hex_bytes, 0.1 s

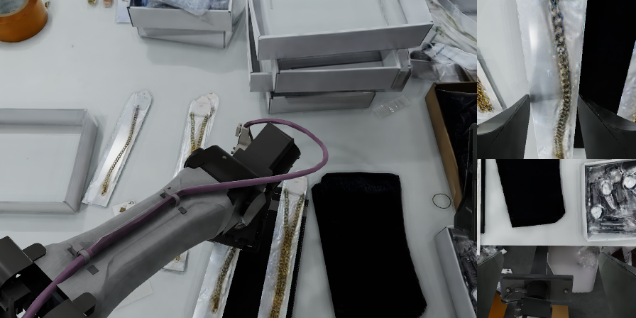R 265 400 148, 2 89 45, 100 -1 -4, 87. L -15 663 210, 0 97 24, 97 6 -25, 43. Camera 703, 0 88 47, 100 0 0

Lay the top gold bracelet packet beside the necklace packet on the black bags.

8008008008008008000007D684080F808802807969
